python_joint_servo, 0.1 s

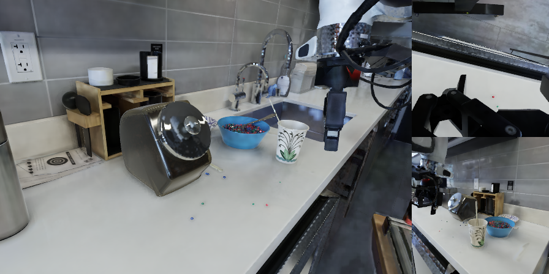R joints -2 -39 -9 -159 4 112 -11, 288 -20 153, -14 19 -97, 1 98 19, 88. Camera 327 482 342, 38 -84 -39, -90 -43 7
arm.servo_j([-0.028, -0.673, -0.164, -2.772, 0.066, 1.957, -0.196])
arm.gripper.move(0.088)

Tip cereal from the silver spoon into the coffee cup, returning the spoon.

arm.servo_j([-0.121, -0.763, -0.301, -2.803, -0.057, 2.044, -0.425])
